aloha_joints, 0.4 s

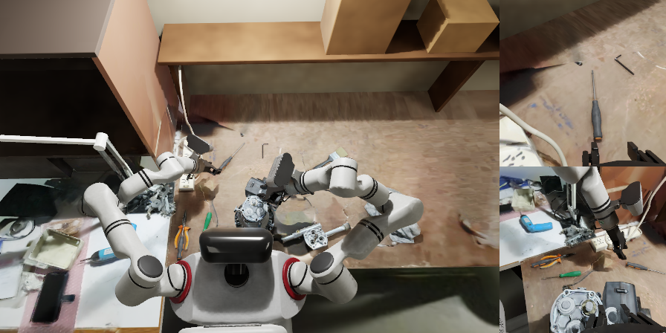R joints 54 55 -80 -116 -68 -91 187, 273 -79 307, 21 56 -80, 94 -35 0, 24. L joints -57 -71 130 87 106 56 -196, 470 111 102, 41 -32 -86, -62 -79 0, 45. Camera -101 -35 1204, 46 0 -89, -2 -100 -1
[-1.003, -1.248, 2.269, 1.514, 1.847, 0.975, -3.426, 0.71, 0.949, 0.957, -1.404, -2.025, -1.194, -1.593, 3.271, 0.39]

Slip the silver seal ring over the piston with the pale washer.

[-1.003, -1.248, 2.269, 1.514, 1.847, 0.975, -3.426, 0.72, 0.964, 0.956, -1.409, -2.061, -1.193, -1.576, 3.319, 0.00]
